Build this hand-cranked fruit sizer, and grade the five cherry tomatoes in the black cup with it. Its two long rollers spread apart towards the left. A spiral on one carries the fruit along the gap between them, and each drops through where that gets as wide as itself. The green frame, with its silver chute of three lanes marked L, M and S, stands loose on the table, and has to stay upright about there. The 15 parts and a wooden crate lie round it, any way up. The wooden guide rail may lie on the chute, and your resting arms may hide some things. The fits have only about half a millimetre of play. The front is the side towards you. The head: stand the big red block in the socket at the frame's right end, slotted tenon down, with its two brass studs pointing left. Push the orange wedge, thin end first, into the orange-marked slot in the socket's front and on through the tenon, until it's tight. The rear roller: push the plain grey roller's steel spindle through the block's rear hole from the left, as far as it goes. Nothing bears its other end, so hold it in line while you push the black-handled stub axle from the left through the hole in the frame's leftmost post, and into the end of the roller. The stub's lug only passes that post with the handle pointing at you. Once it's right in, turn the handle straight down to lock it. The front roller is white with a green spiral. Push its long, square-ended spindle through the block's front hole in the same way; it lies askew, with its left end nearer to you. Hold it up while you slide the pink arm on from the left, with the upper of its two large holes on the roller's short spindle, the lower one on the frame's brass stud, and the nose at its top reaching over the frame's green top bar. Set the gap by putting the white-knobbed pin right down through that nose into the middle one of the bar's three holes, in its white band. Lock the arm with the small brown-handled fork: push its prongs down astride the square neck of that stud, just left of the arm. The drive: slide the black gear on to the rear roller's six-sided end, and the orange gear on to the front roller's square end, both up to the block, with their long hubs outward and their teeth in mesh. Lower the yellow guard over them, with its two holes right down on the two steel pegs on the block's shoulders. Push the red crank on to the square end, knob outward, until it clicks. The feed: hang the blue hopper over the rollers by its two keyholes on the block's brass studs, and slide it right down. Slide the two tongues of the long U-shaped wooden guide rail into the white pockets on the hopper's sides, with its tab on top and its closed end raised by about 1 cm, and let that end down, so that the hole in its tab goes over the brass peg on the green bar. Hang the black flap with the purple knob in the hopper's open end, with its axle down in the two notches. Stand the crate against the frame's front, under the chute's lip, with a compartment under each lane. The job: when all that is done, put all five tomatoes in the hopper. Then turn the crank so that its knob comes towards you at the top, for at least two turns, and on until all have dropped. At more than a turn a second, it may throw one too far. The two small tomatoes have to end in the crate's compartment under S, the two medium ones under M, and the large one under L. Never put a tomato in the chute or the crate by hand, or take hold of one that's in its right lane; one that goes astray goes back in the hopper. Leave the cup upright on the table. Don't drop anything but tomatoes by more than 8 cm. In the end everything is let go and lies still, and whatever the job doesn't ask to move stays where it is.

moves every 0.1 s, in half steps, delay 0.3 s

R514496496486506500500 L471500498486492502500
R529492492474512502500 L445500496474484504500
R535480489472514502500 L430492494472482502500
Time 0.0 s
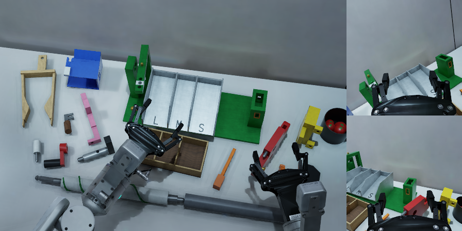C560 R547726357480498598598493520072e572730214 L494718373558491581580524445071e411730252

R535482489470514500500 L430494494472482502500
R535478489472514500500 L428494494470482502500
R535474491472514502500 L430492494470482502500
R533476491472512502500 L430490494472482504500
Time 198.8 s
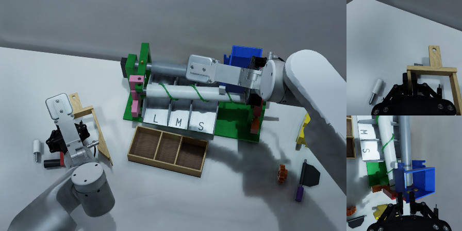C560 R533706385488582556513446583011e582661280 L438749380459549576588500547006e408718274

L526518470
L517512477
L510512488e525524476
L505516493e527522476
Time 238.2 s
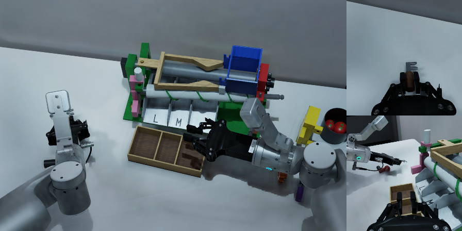C560 R505734370407515533534506594014e573704270 L438753388479552583597500525015e395704279

R534518469488498504500 L534486481506508501490
R542516459487496506500 L547482473508510499490
R558524453485498506500 L560476469508512499490
R536516470490498503500 L538486480504508499490
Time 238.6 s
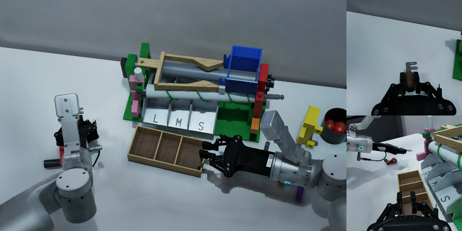C560 R513738362406515529532514594014e579705266 L445748386483548586598499519015e394704279

R536514472486500504500e528494484 L543486479506510499490e507516491
R548512467483502509500e535494475 L554480472510512501490e508520489
R559520463481504505500 L564480466508514499490
R550516466479506507500 L562478467508512499490
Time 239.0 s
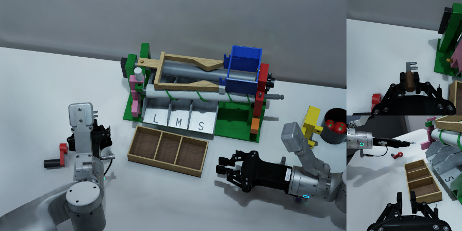C560 R522740355405514527529524593014e584706261 L453743381489543590599498513015e394705279

R546510471477506511500 L564476466510512499490
R545506475479508511500 L566478466510514499490
R538500482479508511500 L562478469510514501490
R532494483478508513500 L562476467510514501490e519524489
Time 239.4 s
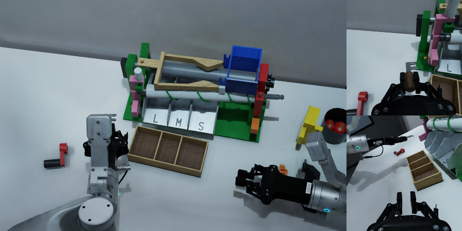C560 R532742349405512528530538587014e590705256 L465738376497536593600498504015e396707278

R526492486480506515500 L562476467510514499490e520526487
R519488491480504515500 L562480467508512497490
R512482496480504515500e512490496 L564476468508514499490
R510480499482504515500e513490494 L564476466508514501490
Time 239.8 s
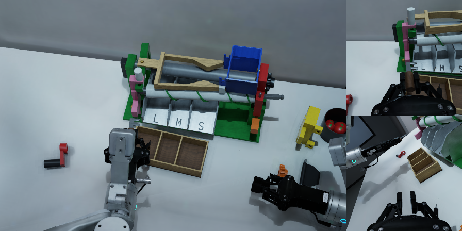C560 R539741346405508531531554579014e593706252 L477733370506528596600499495015e399710277

R502478502482502515500 L562472469510514501490e525522492
R495470507480502517500 L564472468512514500490e527526490
R493468507482502517500 L560480467508512499490
R489468510482500517500 L562478467508514499490
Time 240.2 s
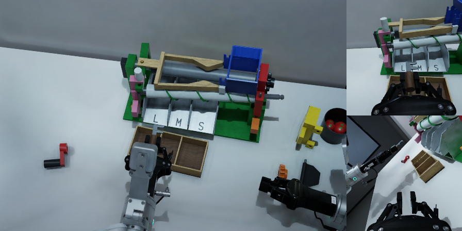C560 R542737345406501533525569568014e595705250 L491727363516520597599500484015e404713277

R486470514480500517500 L564474466510514499490
R483468519480500515500 L562472469510514499490e529520494
R472468526476500514500 L538484482506508499490e520520487
R463466534470498515500 L509500493
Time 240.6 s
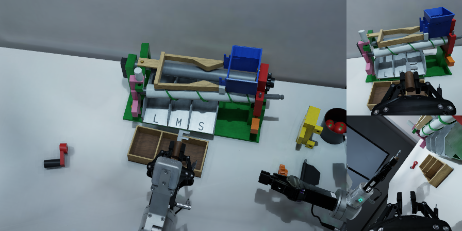C560 R540731347406495535516581557014e595705251 L503722357524514596597501475015e409717276

R448466534467496511500
R446468534467496507500
R443470525470492504500
R448474516478492503500 Le504514485
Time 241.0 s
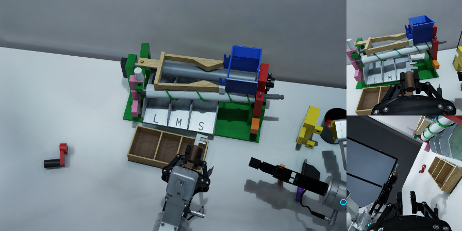C560 R534726352407494535509591541014e593705254 L508720354528511595596501472015e411719275

R457480512484492502500e490484526 Le506516483
R477488506490496501500e499482518
R481498507
R479500505496498501500
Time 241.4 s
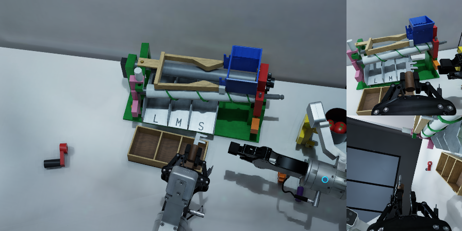C560 R523720357405498531504598521014e589704259 L508720355528511595596501472015e412720274

R475496506
R479496505496498501500
R482496505e502484512 Le506514485
R484494504e504482512 Le508514483
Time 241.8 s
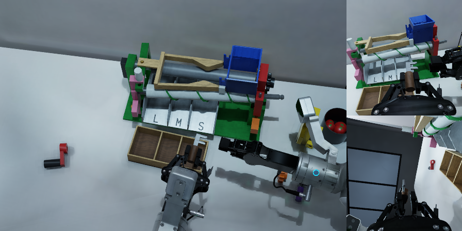C560 R520720358405499530505598518014e588702262 L508720355528511595596501472015e412720273

R486502504498498498500
R484500504
R488498504
R496498501
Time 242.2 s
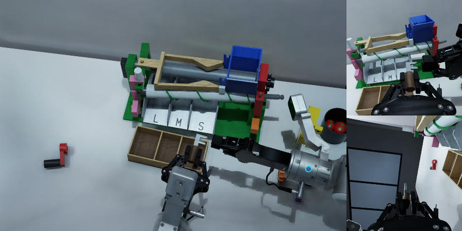C560 R517720359405499530504599516014e587700263 L508720354528511595596501472015e412722271

Re505492503
Re505492503
hold
hold
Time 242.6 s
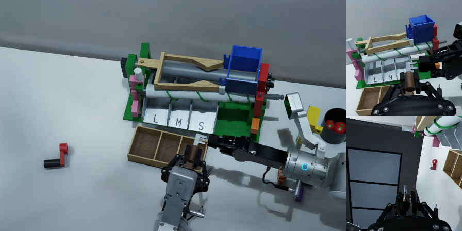C560 R515719359404499529504599516014e587700264 L508720355528511595596501472015e412722271

hold
hold
hold
hold
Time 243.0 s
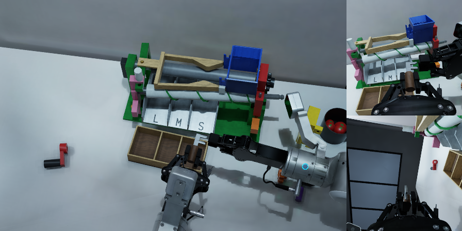C560 R515719359404500529504599516014e587699265 L508720354528511595596501472015e413722271

hold
hold
R484500504500500498500
R471498508499500496500
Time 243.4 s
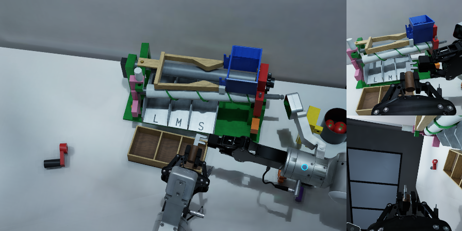C560 R515719359404499529504599515014e587699265 L508720354528511595596501472015e413722271

R473496506
R479496507
R483500507
R483498507500500498500e498486512
R489500506e502482512
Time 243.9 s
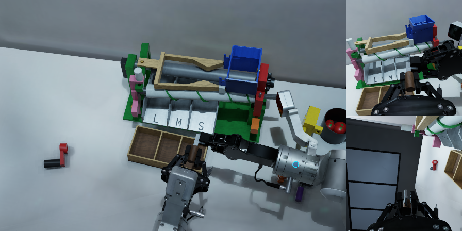C560 R511719360404501529506599515014e586699266 L508720354528511595596501472015e413722271

R490504503
R488502504
R487500506
R489500506
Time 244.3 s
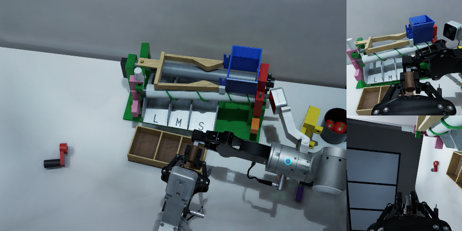C560 R507719361404502529506599515014e585698268 L508720354528511595596501472015e413722271

R494502503500500500486
R498502502500500500486
R500502502500500498493e505490503
Re507490503
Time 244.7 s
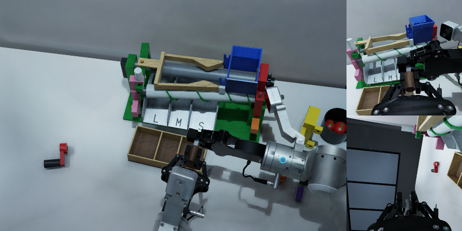C560 R505719362404502529506599515008e584697268 L508720354528511595596501472015e413722271

hold
hold
hold
hold
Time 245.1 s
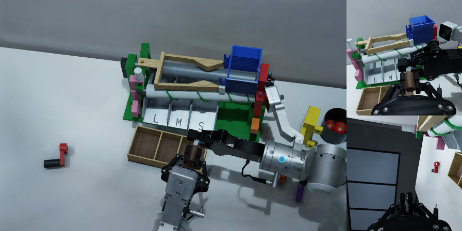C560 R505719362404502529507599515004e584696269 L508720355528511595596501472015e413722271

hold
hold
hold
L500500500500500500514
L500500500500500500509
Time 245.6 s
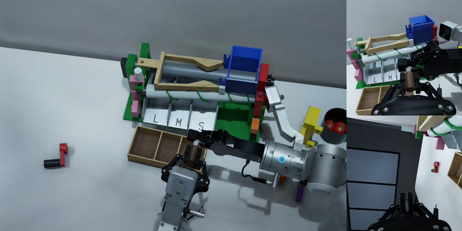C560 R505719362404502529507599515004e584696269 L508720355528511595596501472015e413722271

L492496475500500498507
R498496498 L484492450498502498500
R498496498 L486496444492506489500
R498496498 L489498453489508481500e469512454
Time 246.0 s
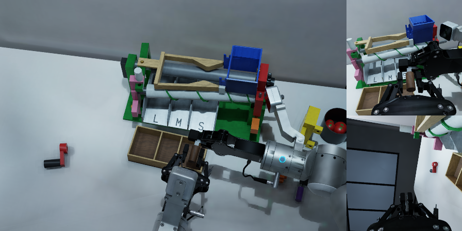C560 R505720362404503529508599515004e584696269 L507720354528511596596501472023e412722270

L491498469486512476500e467508456
L491500481481514470500
L488498490481514470500
L490496489483512470500
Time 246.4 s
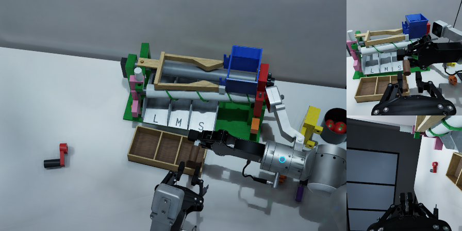C560 R505720362404503529507599515004e584696269 L506719343535514592593488466023e405723264

L489496492483512468500
L487498496481514468500
L482498503481514470500
L481496505483512470500
